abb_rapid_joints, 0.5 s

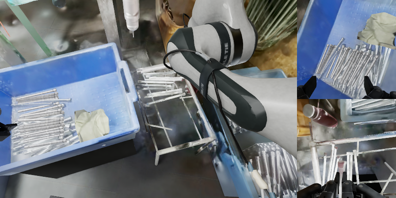R joints -5 5 28 -107 -3 119 96, 574 -75 170, 13 4 -99, -94 -30 -13, 9. L joints 8 -69 15 -157 8 112 60, 289 426 245, 40 0 -91, -65 -70 -29, 89. Camera 151 1 745, 44 6 -90, 15 -99 0
T_ROB_R: MoveAbsJ [-4.9,5.1,27.9,-107.2,-3.3,119.4,95.9], vmax, fine, tool0;
T_ROB_R: g_MoveTo 8.8;
T_ROB_L: MoveAbsJ [8.3,-68.7,15.0,-156.9,8.1,111.8,60.3], vmax, fine, tool0;
T_ROB_L: g_MoveTo 89.1;

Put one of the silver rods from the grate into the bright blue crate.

T_ROB_R: MoveAbsJ [1.0,-0.2,33.4,-105.1,-3.2,116.4,102.8], vmax, fine, tool0;
T_ROB_R: g_MoveTo 0.0;
T_ROB_L: g_MoveTo 88.4;
